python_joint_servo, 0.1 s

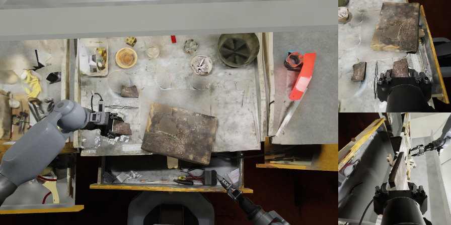R joints -95 -4 -14 124 -43 -15 41, 257 -180 65, 68 67 -30, 22 21 95, 66. L joints 139 28 -89 -95 -38 14 56, 448 219 73, -2 -42 -91, -100 5 0, 56. Camera 307 18 1215, 18 1 -98, 2 -100 0
right.servo_j([-1.664, -0.074, -0.248, 2.171, -0.742, -0.267, 0.707])
right.gripper.move(0.066)
left.servo_j([2.434, 0.485, -1.547, -1.650, -0.656, 0.245, 0.973])
left.gripper.move(0.056)

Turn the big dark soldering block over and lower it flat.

right.servo_j([-1.597, 0.343, -0.208, 1.849, -0.964, -0.093, 0.818])
right.gripper.move(0.060)
left.gripper.move(0.015)
